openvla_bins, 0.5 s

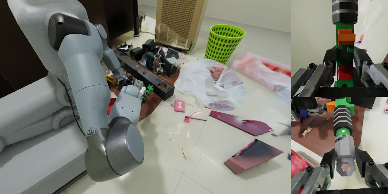R -29 28 939, 14 13 98, 93 34 -17, 33. L 16 -44 1060, 80 46 -38, -19 80 56, 26. Camera 893, 0 -68 -74

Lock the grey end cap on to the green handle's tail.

130 124 134 128 128 128 0 128 128 128 128 128 128 0
